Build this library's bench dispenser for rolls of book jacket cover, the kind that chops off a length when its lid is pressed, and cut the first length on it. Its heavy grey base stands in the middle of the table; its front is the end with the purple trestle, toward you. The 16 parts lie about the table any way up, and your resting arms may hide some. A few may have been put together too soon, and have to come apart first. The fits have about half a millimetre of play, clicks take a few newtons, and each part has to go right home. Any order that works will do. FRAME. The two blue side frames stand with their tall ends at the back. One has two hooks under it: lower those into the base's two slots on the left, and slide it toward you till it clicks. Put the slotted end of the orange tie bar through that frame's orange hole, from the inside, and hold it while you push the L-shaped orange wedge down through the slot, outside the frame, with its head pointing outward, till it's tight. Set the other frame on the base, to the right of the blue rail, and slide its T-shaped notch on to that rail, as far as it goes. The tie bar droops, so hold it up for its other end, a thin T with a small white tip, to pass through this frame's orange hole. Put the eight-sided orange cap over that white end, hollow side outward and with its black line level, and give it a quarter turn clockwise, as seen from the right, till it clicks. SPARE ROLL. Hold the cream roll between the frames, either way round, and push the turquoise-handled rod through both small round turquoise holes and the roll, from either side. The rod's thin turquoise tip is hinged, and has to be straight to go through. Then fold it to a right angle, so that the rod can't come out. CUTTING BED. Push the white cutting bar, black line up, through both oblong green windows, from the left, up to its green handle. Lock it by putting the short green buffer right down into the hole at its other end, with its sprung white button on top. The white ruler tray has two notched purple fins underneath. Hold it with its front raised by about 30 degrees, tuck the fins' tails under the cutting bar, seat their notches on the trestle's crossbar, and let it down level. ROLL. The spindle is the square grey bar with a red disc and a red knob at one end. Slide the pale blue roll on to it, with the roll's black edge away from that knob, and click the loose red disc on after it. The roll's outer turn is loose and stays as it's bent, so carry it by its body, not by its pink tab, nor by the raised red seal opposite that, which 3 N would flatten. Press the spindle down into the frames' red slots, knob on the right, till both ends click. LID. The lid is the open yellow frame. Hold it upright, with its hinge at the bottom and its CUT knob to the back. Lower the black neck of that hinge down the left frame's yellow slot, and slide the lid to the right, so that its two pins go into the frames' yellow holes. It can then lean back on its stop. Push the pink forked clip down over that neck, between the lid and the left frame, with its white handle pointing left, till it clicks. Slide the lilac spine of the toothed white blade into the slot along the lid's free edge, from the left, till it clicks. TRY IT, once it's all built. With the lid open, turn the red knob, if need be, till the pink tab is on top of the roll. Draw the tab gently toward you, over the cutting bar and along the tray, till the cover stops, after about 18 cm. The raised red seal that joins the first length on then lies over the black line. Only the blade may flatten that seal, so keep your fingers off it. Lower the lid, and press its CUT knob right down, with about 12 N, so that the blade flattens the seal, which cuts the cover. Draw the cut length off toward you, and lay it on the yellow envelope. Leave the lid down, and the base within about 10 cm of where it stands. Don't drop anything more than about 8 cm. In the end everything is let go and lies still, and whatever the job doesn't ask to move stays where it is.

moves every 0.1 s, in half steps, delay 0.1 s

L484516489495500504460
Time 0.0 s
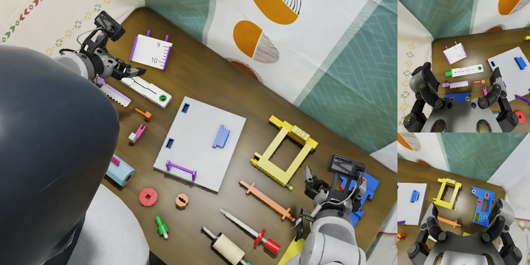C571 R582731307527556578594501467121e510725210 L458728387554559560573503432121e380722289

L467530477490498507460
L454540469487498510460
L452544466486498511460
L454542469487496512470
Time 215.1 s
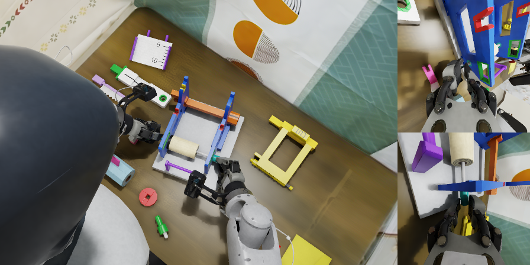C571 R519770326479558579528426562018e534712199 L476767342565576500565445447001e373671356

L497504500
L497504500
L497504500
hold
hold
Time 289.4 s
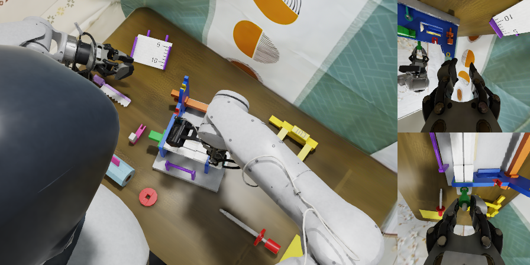C571 R516747323499600502537498593025e557658259 L457744385588547496494520598024e350675342

R499506496
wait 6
R500504500
R500508500
R501512502501502502490
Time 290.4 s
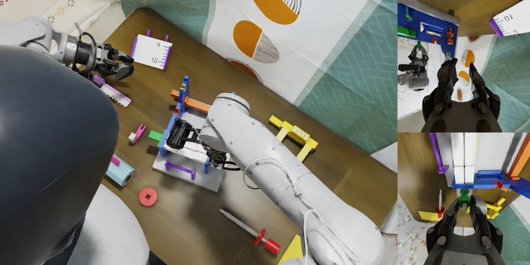C571 R516748322498600502536499593025e557659259 L457744385588547496494520598024e350675342

R501512502
R503508500
hold
hold
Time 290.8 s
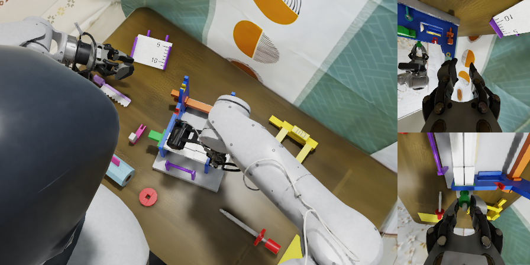C571 R516750322498600503537498593025e557660259 L457744385588547496494520598024e350675342

hold
R503504500
R503508500
R502510499
R502512499
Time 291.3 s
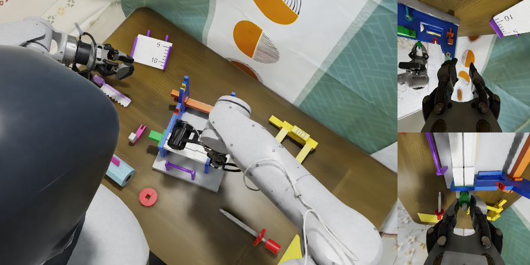C571 R516751322498600503537498593025e557661259 L457744385588547496494520598024e350675342

R502512499
R502512499
R502512499
R502512499
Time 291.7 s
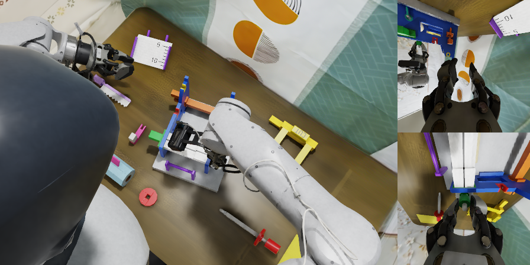C571 R516753322497600503537498593025e557662259 L457744385588547496494520598024e350675342

R502508499
R502504499
hold
hold
L510502493509502496540
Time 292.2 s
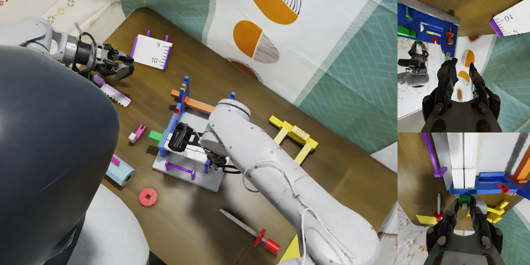C571 R516754322497600503537498593025e557662259 L457744385588547496494520598024e350675342

R500500500 L521502484518504491540
R500500500500500500514 L533498470523508487530
R500500500500500500514 L537496467528510484511
R500492500500500500511 L536488465530508480500
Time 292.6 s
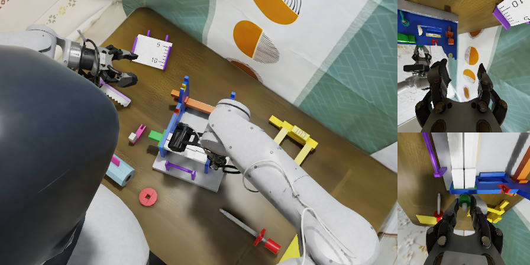C571 R516754322498600502537499593035e557662259 L463744382592539500500501600067e350677341

R500482500 L532484463530508480500
R493456498 L525478461528510481500
R486434498502500503500 L523474460527508479500
R467434493505502506500 L513476465526506481500
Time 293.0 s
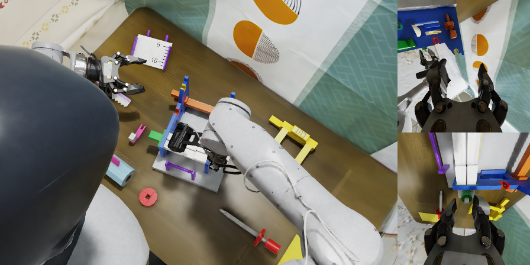C571 R515748321497600502537499593037e558659258 L469739375597525502503478598067e350679340

R452446483505506506500 L509480466522508486500
R449454479505504506500 L505482471519506488500
R442474476506504508532 L504478472518506487500
R437492473504506509532 L500480470519506488500
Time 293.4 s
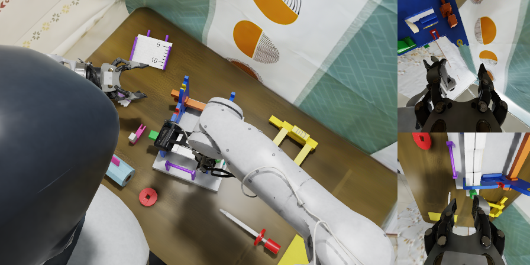C571 R506740317494600505542498591048e559656256 L470735369599515500505463593067e350680339

R429500466503504510520e496498505 L498480471520506487500
R452500479503502508500e496490505 L499488478511504492500
R457512480502500506500 L496490478511504492500
R447524477502504506500 L494484472517504490500
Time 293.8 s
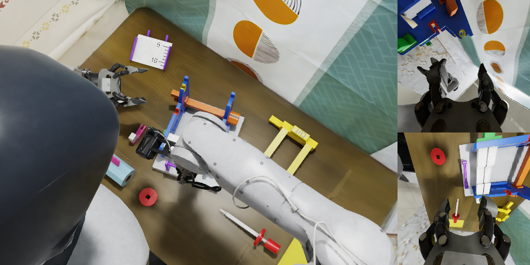C571 R496741312489599508546498589068e558657257 L470731364600507498505452587067e349680338

R436532468502504509500 L493484468518506491500
R455522477502500506500 L495488476512504493500
R460528477501500504500 L493490478512504493500
R453540478502504506500 L489488468518508491500
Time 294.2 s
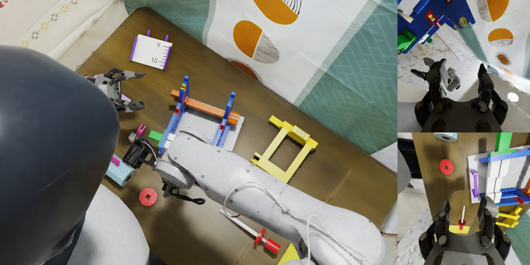C571 R487747308486598510549498587068e557661259 L469729359600502496504442581067e348680337

R445550471502502509500 L488486464520508490500
R462534479500500507500e491538504 L492492476512504493500
R466538481499502506500e491542504 L489496473512506496500
R464544485501504504500 L484494469516506495500
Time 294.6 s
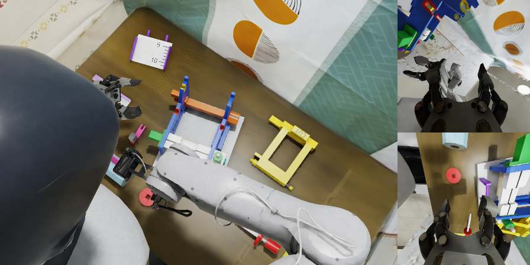C571 R479755304482598512551499586068e555668261 L467727353600497491505432573067e347679336

R463546481501502504500 L484494469516506495500
R469538486 L488496474514506495500
R480524490 L492496483508504497500
R485518494500500503500 L493498488506504498500
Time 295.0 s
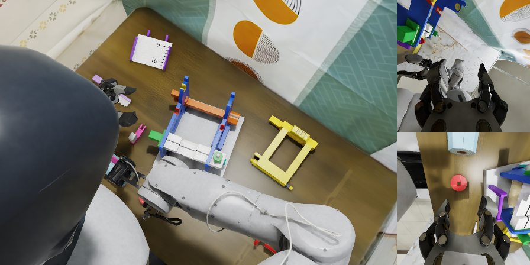C571 R474763301481597512552499585068e553674262 L465726348599495487505425566067e346678336

R486518495e496522495 L493496488506504498500
R488518497501502504500 L493498488506502498500
R488514497 L494498489506502498500
R492510499 L494498489
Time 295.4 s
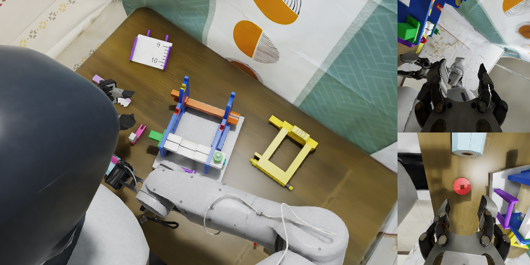C571 R472767300479597513553500585068e552678262 L464726346599495484506422562067e345677336

R492510499 L496498491504502499500
R490510500 L496498491
R490512500 L496498491503502498500
R492506499 L496498495
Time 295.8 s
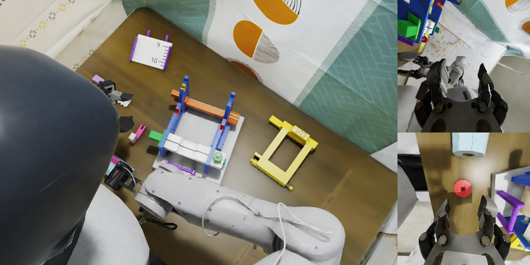C571 R471770300479597513553500585068e551679262 L463726344598494483506420560067e345677336

R494502499
R496498501
R497498502
R497498502
R497498502
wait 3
R495514504501502502500
R492526506
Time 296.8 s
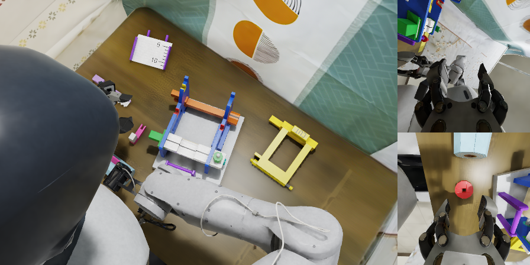C571 R469771300478597514553500585068e550680262 L463726344598494483506420560067e345677336

R496526501
R494522499
R496522501
R497520500
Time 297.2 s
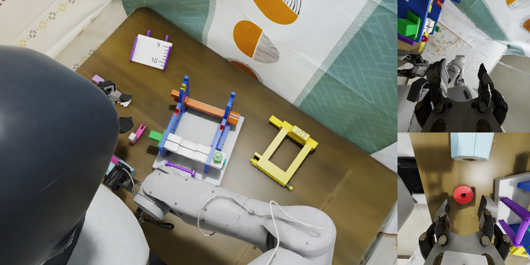C571 R468775301478597514554500584068e549683263 L463726344598494483506420560067e345677336

R497518500
R497516500
R497516500
R497516500
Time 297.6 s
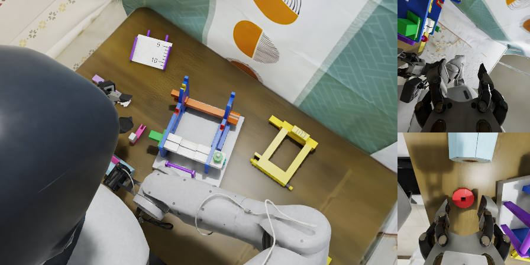C571 R468778301478597514554500584068e547684263 L463726344598494483506420560067e345677336

R499512498
R499506498500500500460
R500502497500500500460
R500502497500500500460
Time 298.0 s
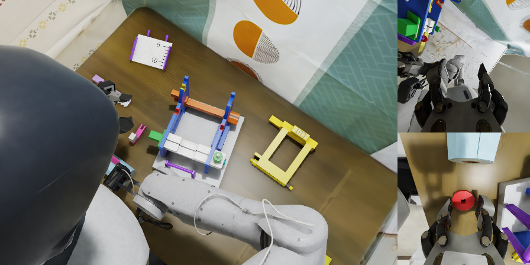C571 R467780301478597514554500584049e547685264 L463726344598494483506420560067e345677336

R500502497500500500460
R500502497500500500460
R500502497500500500460
hold
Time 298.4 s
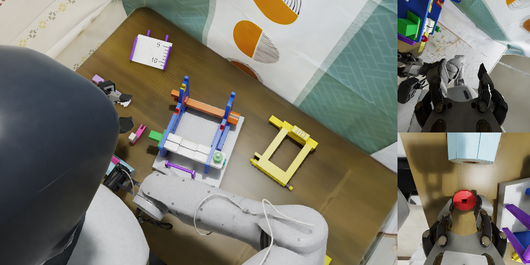C571 R467780301478596514554500584049e547685263 L463726344598494483506420560067e345677336

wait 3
R502486499
R502470499
R502444509502502506490
R503428518502502513490
R505450516503500510490
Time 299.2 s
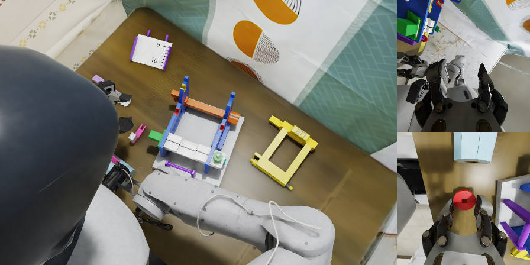C571 R467771300474596513554503584049e550682261 L463726344598494483506420560067e345677336

R508450524506502518490
R509438526504502532490
R518432537505504536490e541490429
R521436537505506536490e532498430
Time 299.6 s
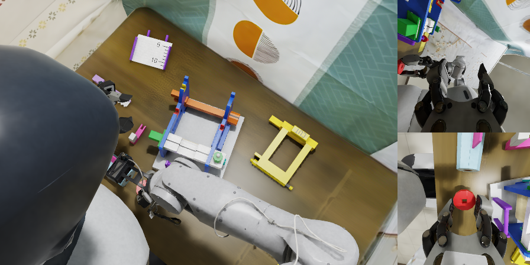C571 R468760305455588515552512585049e556678252 L463726344598494483506420560067e345677336

R517438532503510538490 L503490480498506497500
R519440531503510538490 L507478462494512492500
R517448530504510532490 L511470444495508494500
R518456527503510528490 L513466438
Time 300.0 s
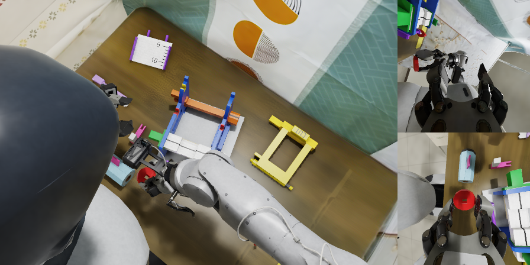C571 R470748310434573519551524582049e561678242 L464722338597490479505421561067e344676335

R510462520504508525490 L509468438
R513458523503510528490 L509474448502496503500
R512450526504510535490 L509476453506490508500
R517448530507514535490 L503484468504494505500
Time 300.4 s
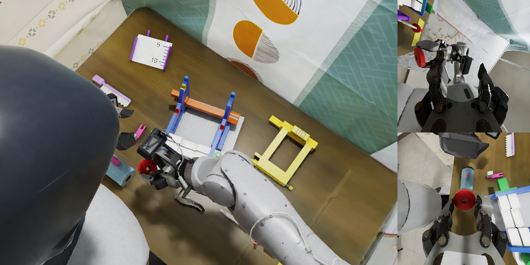C571 R470739313421556524549534580049e562678236 L466716328598493483505420559067e342673335

R516448528507516535490 L498494484
R514448525505516536490 L499502496
R514450525504516535490 L500502497
R515452524505516534490e495522474
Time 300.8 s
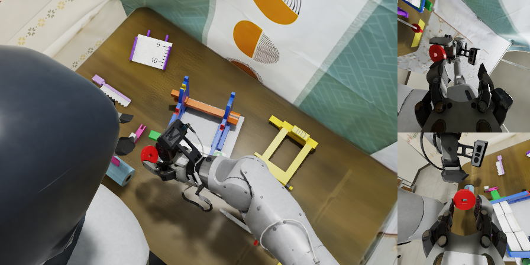C571 R472728318412532535547544576049e562680230 L466715327598494483505420559067e341671334

R514454522507514532490e493524475 L500500497
R509472516503510520490 L500500497
R507478512504510515490
R508470514506510518490
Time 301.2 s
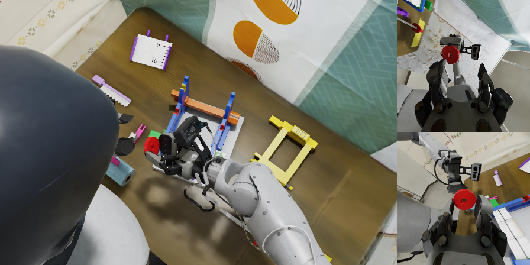C571 R474722321411515544545550574049e561683227 L466715327598494483505420559067e341671334

R507474510505508516490
R506480511502506513490
R503484508502504509490
R504484509503504508490
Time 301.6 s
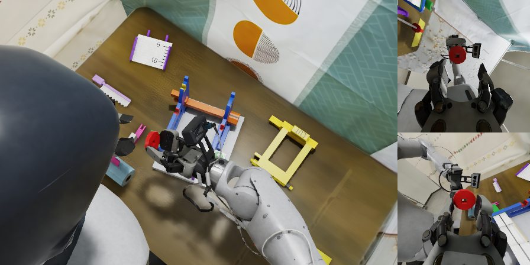C571 R474718323412506548543553573049e561685225 L466715327598494483505420559067e341671334

R504482509503506510490
R504482509503506510490
R503482508503506510490
R505486506502504506490
